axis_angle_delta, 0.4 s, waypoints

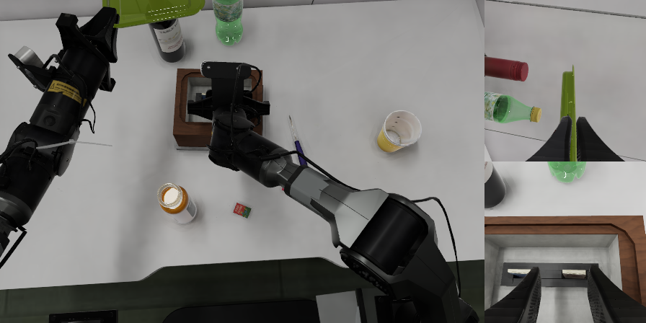R 434 20 111, 67 3 -74, -4 -100 -7, 34. L 466 187 325, 95 -30 -13, 16 7 99, 3. Camera 97 7 862, 26 -1 -97, -4 -100 0

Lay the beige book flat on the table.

right position: 0.5 -0.6 -3.4; rotation: -0.90 0.39 -0.20 3.9; gripper: 3.4
left gripper: 0.0
